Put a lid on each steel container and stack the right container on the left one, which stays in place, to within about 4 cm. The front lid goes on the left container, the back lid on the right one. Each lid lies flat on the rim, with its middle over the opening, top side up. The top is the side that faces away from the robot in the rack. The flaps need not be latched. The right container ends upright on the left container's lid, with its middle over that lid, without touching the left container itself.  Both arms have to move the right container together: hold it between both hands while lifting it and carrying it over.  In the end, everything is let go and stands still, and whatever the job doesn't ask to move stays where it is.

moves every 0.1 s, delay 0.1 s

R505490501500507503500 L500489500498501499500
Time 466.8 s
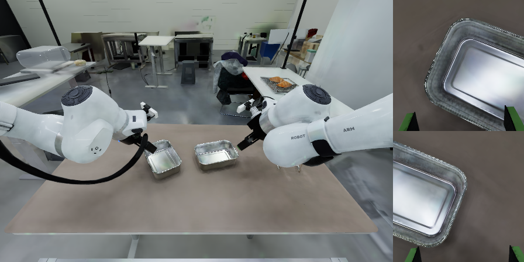C538 R555613382479585547577485562084e608505258 L452618378518586548585511448083e403507254

R509481503499515507500 L500478500496502498500
R512475503499518508500 L500469499494503498500
R511476502499517507500 L500470498494503498500
R511478502499517507500 L501472499494502498500
R512478502499517508500 L501472500494502498500
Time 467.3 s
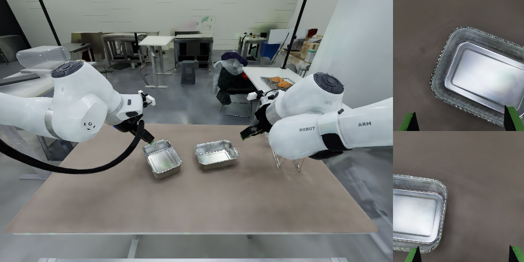C538 R561601384482583553595499533084e607506250 L452603378523589539583503444083e398508249

R512479502499517508500 L500471499494503498500
R513480503499517507500 L500471499495503497500
R513481503499517507500 L500471499495503497500
R513481503499517507500 L501471499494503498500
R513483503499517507500 L501471499494503498500
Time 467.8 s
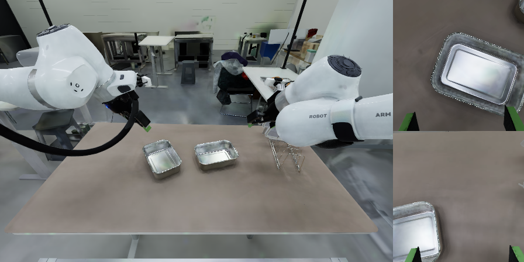C538 R567592386487582556599513504084e605507243 L452590378528591530581495441083e395508248

R513484503499517508500 L501471500494502498500
R514485504499517508493 L500473500494502498500
R515485503499517507493 L501472501494503498500
R515486503499517507492 L501471501495503497500
R515487503499517508500 L501471500495503497500
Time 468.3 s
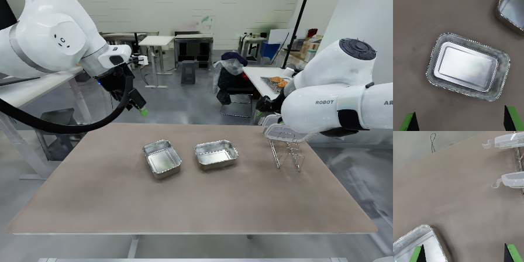C538 R575584388493581558592527473076e601509239 L452575378532593520578486439083e395508250

R516488504499517508495 L500475499495502498500
R516488504499517507500 L501479500495502499500
R516489504498517507493 L501490501
R516491504499517507500 L501497501
R517491504499517508492
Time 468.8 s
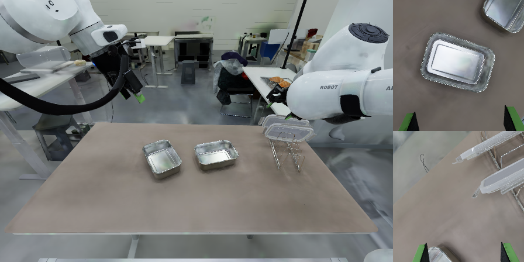C538 R583579390500582557574539445067e596510238 L451567377534593513576481438083e395508253

R517493504499517508500
R518493504499517507492
R518494505499518507500
R518495505499518508491
R518495505499517508495
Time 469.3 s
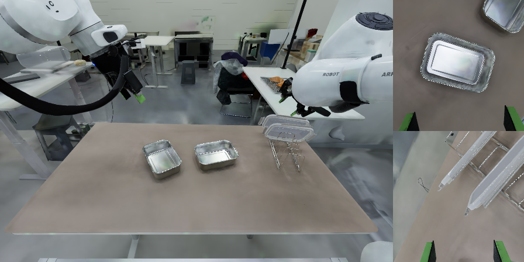C538 R593576393506583555545547424057e592510240 L451566377535593513576481438083e395508253

R518495505499516508491
R518496505498517507500
R518496506498517507491
R516496506499516507495
R510497504500510504500
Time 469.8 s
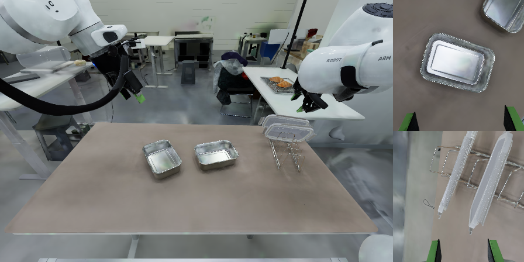C538 R603574395510586550512549414043e589509244 L452566377535593513576481438083e395508253

R508498502499507503495
R508498502499509504495
R510497503499508504500
R507498503500507503500
R504498502500505502500
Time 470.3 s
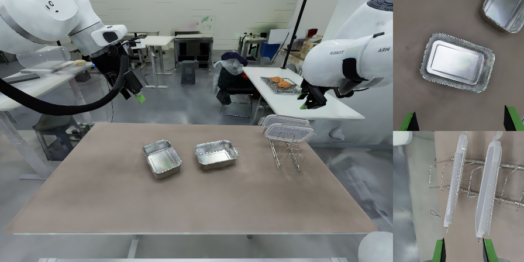C538 R607573396511587548497549413038e589509247 L452566377535593513576481438083e395508253

R505498502500504502500
R506498502499505503500
R507498502499506503500
R504499502500504502500
hold
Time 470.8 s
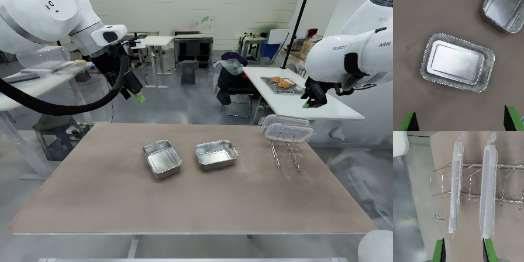C538 R610572397511588547488548413038e589509249 L452566377535593513576481438083e395508253

hold
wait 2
R501512498500500500496
R502524496
R502532496500499499494
R501532497
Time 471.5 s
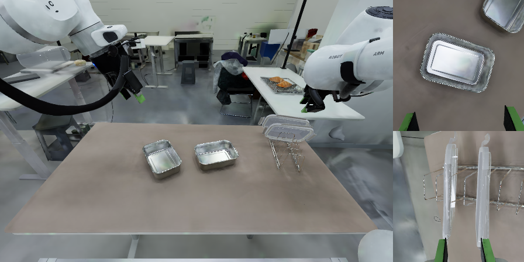C538 R610582396512588546488548413032e589508250 L452566377535593513576481438083e395508253

R501532497
R501530498
R500519499
R500513502
R501513504
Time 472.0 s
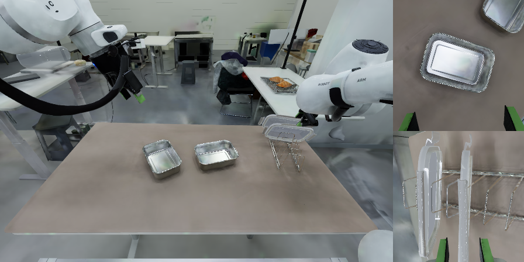C538 R611593395512588547489548413031e590508252 L452566377535593513576481438083e395508253

R501516505
R502513504
R501505502
R501504502
R501506503
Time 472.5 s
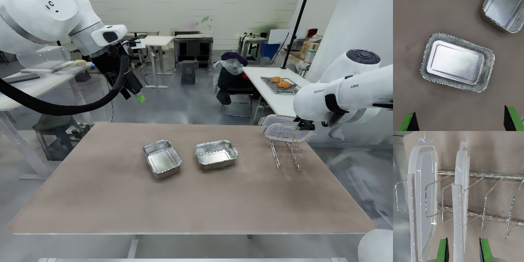C538 R611598396512588547489548413031e591507256 L452566377535593513576481438083e395508253

R501508504
R501507505
R501506504
R501504503
R501501502501499500469
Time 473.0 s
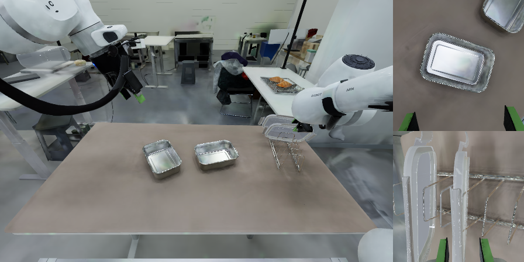C538 R612602398512588547489548413031e592507258 L452566377535593513576481438083e395508253

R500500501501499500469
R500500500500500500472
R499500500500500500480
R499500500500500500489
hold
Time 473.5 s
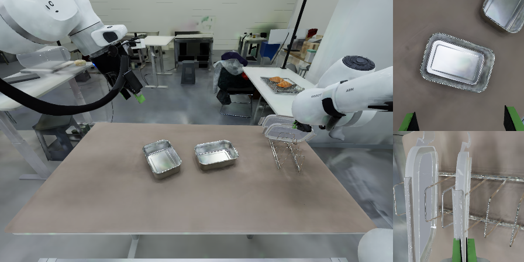C538 R612601398511587547489549413004e592507257 L452566377535593513576481438083e395508253

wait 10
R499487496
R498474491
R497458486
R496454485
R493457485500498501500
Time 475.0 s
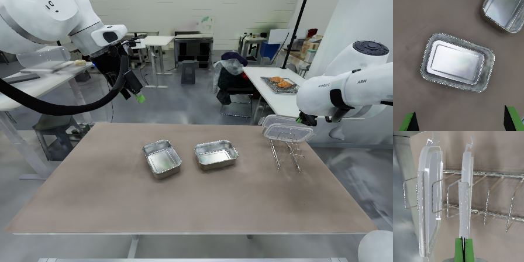C538 R611588393512587547489549413000e590508250 L452566377535593513576481438083e395508253

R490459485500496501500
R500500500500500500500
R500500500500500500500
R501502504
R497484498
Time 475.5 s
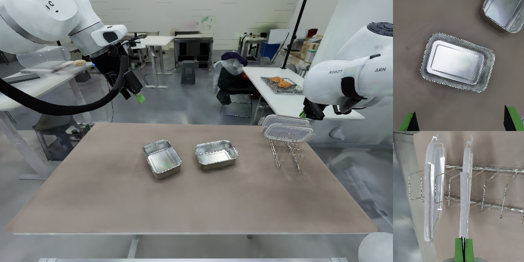C538 R609581391510587548491549413000e588510244 L452566377535593513576481438083e395508253

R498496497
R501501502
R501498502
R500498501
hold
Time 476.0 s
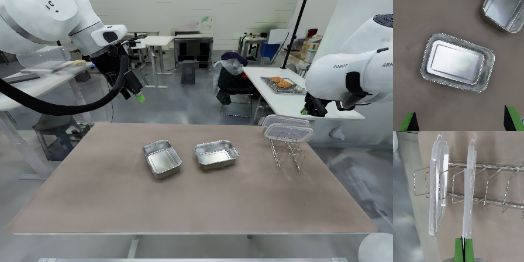C538 R608580390510587548491549413000e588510243 L452566377535593513576481438083e395508253

hold
hold
R500511503499501500514
R500522506499501500512
R501531510499501500522
R503528510500501499513
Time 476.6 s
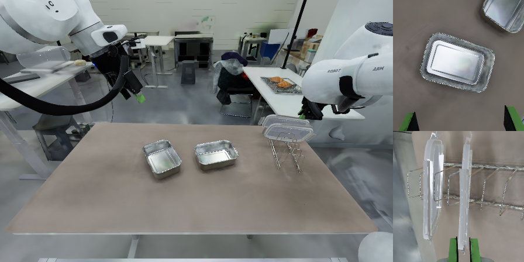C538 R608587392510588546490547412013e588509246 L452566377535593513576481438083e395508253

R502517506499501499511
R501512506500501499508
R501512506
R501514507
R502512506
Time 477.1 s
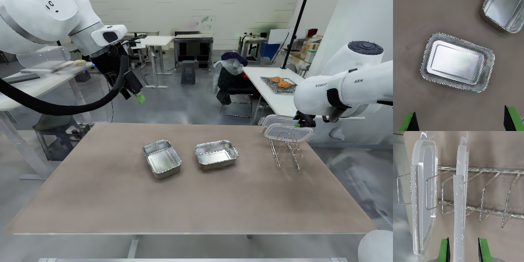C538 R609596395511589545490546412028e590508253 L452566377535593513576481438083e395508253

R501506504
R500505503
R501506503
R501507504
R501507504
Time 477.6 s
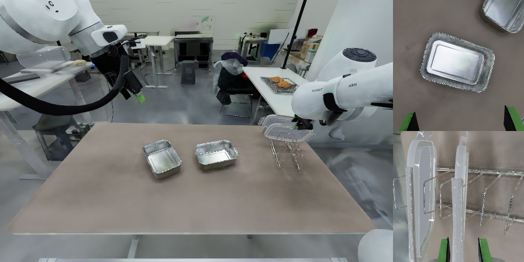C538 R609599396511588545489546412028e591507256 L452566377535593513576481438083e395508253

R501507504
R501504503
R501502502500501500472
R500500501500501500472
R499500500500500500474
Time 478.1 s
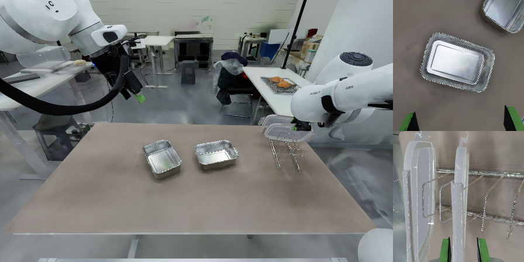C538 R610600398511588545489546412017e592507258 L452566377535593513576481438083e395508253

R500500500500500500483
R500500500500500500492
hold
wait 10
R499488496
R497475492
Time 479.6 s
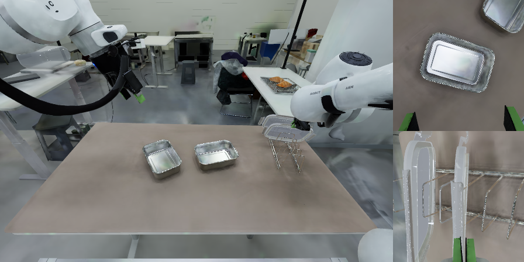C538 R610599397511588545489546412003e591507255 L452566377535593513576481438083e395508253

R496460486
R495456484
R493457484500498501497
R490460484500496501497
R481474485502490502497
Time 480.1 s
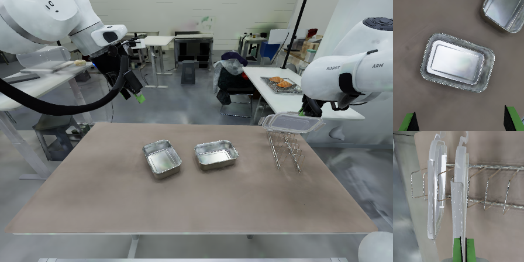C538 R606576390509588547493547412003e589510242 L452566377535593513576481438083e395508253

R474485486504486502497
R469498488505483503497
R470501489505482503497
R469502490505482503497
R470501490506482503497
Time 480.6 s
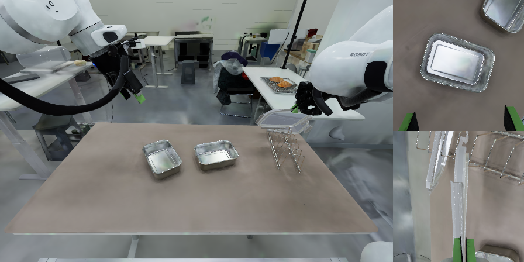C538 R591575384492585552515553417003e594512232 L452566377535593513576481438083e395508253

R469500489506483503497
R470500489506482504497
R470500490506482503497
R469501491505482503497
R469501491505483503497
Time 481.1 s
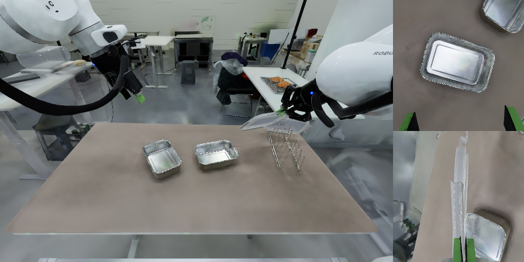C538 R575576379470579554538562431003e606512228 L452566377535593513576481438083e395508253

R469501492505482504497
R469502494505482504497
R468503495505482505497
R468502497505483505497
R468502497504483505497
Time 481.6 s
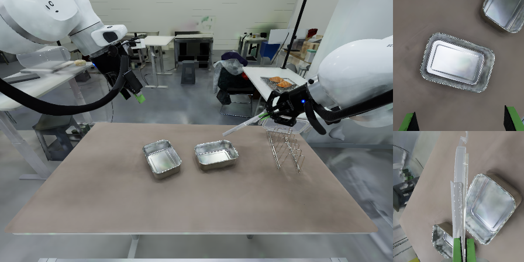C538 R556577374446571545554570454003e617510235 L452566377535593513576481438083e395508253

R468503499504482505497
R466503500503482505497
R467504502503482506497
R466503502503482506497
R467503504503482506497
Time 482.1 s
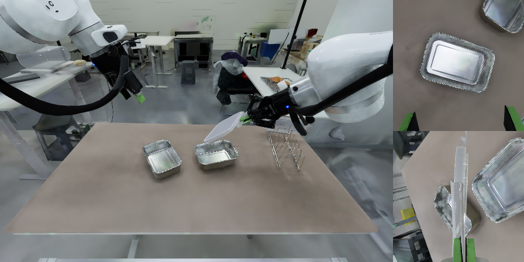C538 R539581374428564527560577477003e620507249 L452566377535593513576481438083e395508253

R467504504502483506497
R466504506501483506497
R467505507502483506497
R467505508502483506497
R467505508501484507497
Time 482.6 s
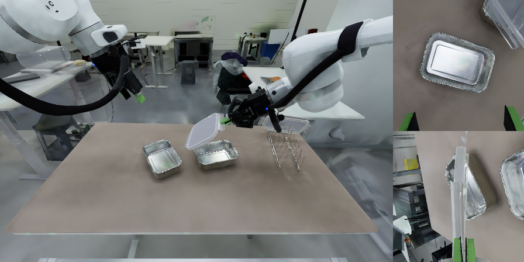C538 R523584375418557506557582496003e612506267 L452566377535593513576481438083e395508253

R468505508500484507497
R468505509501483507497
R468505509501484506497
R467506509500485506497
R468507508500486506497
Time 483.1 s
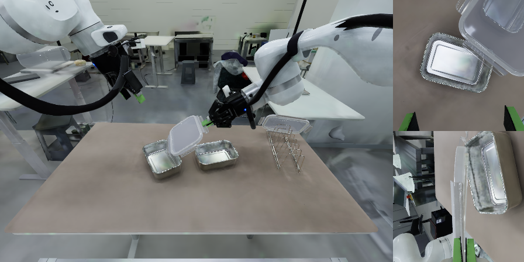C538 R506590378415549481548587512003e598510286 L452566377535593513576481438083e395508253

R469509508500486507497
R471511509500488506497
R471511509500489506497
R471512508500490506497
R474512507499491506497
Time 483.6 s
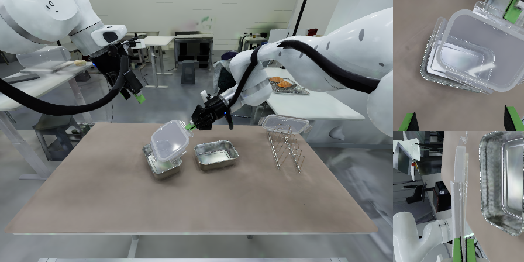C538 R491598381418542462536591521003e585520302 L452566377535593513576481438083e395508253

R484507506499495504497
R488503505499497504497
R488502503499497504497
R486507504499497503497
R489507505499498503497
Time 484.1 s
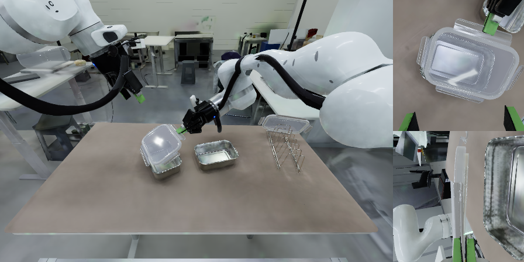C538 R484604382419537454531593521003e579528311 L452566377535593513576481438083e395508253

R493499503500499503497
R495498502
R494500502500499502497
R493501503500498502497
R493501504499498503497
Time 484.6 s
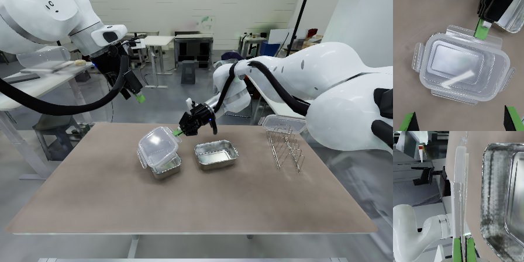C538 R480606383420536453529593522003e577532314 L452566377535593513576481438083e395508253

R494500503499499503497
R496499502
R498496501
R499495502
R499496501
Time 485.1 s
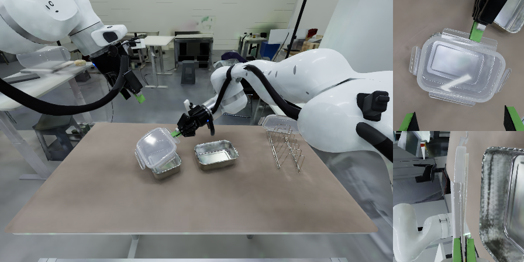C538 R479607384420534451527594521003e576535316 L452566377535593513576481438083e395508253

R499497500
hold
hold
hold
hold
